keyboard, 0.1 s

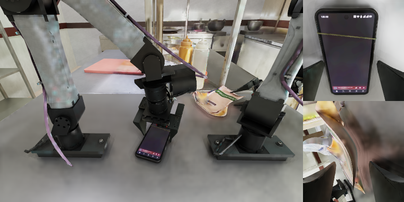R 368 322 574, -57 50 65, 34 87 -37, 55. L 14 332 362, 12 95 29, 94 -1 -35, 87. Camera 339, -1 50 86, 100 2 0

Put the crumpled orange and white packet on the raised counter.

R> a1 w1 x1 L> f1
